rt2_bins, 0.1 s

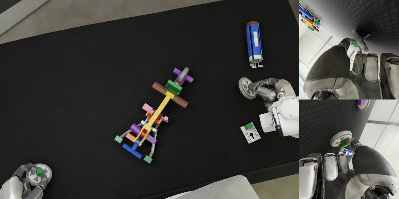R 428 -317 70, 51 50 -70, -7 84 54, 18, tips -41 -84 194, -39 -110 195, -20 -77 100, 0 -78 94, 18 -84 82. L 329 382 39, 44 -44 -78, 69 72 -2, 15, tips -41 84 191, -41 109 192, -22 77 101, -3 78 96, 16 84 85. Camera 239 62 940, 25 -6 -97, -24 -97 0

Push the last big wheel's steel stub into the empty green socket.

0 128 128 128 128 128 128 255 128 128 128 128 128 128 128 128 128 128 128 128 128 128 128 128 128 133 128 128 128 255 128 128 128 128 128 128 128 128 128 128 128 128 128 128 128
